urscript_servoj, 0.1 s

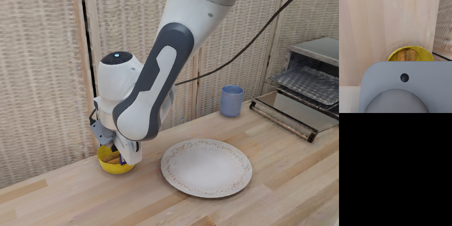R joints 31 31 -2 -123 -12 162 -7, 523 284 68, 17 0 -99, 99 1 17, 45. Camera -91 517 566, 73 -47 -50, -54 -84 1
servoj([0.5333, 0.5470, -0.0365, -2.1385, -0.2083, 2.8242, -0.1231])
rq_move(113)

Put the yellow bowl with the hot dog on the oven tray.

servoj([0.6222, 0.5089, -0.1210, -2.2595, -0.2729, 2.9508, -0.0329])
rq_move(141)
